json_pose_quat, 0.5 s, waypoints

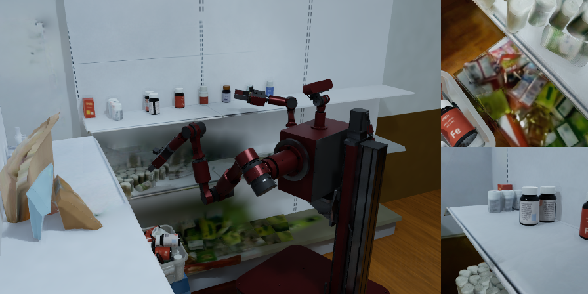R 565 -36 126, 72 67 15, 68 -73 1, 92. L 636 442 -150, 71 15 -69, 42 -87 25, 79. Base. Camera -919 1467 605, 69 -64 -34, -68 -73 0
{"right": {"position": [0.565, -0.036, 0.126], "rotation": [0.272, -0.605, -0.243, -0.708], "gripper": 0.092}, "left": {"position": [0.636, 0.442, -0.150], "rotation": [0.028, 0.883, 0.252, 0.395], "gripper": 0.079}, "base": [0.000, 0.000, 0.000]}

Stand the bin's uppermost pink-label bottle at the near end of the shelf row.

{"right": {"rotation": [0.271, -0.605, -0.243, -0.708]}, "left": {"position": [0.463, 0.514, -0.347], "rotation": [-0.079, 0.868, 0.453, 0.188], "gripper": 0.080}, "base": [0.000, 0.000, -0.003]}
